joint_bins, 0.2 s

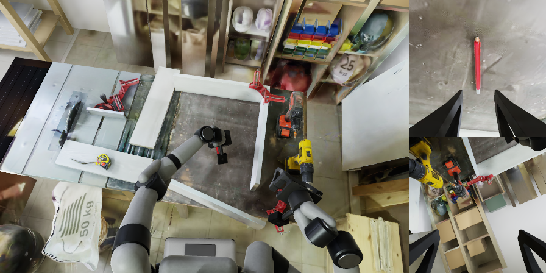R joints 42 70 126 -141 28 -40 -90, 276 -260 422, 79 -2 -61, 31 87 38, 89. L joints -50 -2 -51 -56 -69 -32 -69, 555 -64 52, 28 5 -96, -18 98 0, 35. Camera 43 -3 1172, 43 0 -90, 2 -100 2

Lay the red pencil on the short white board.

128 128 128 128 128 128 128 252 131 124 128 135 121 128 134 78
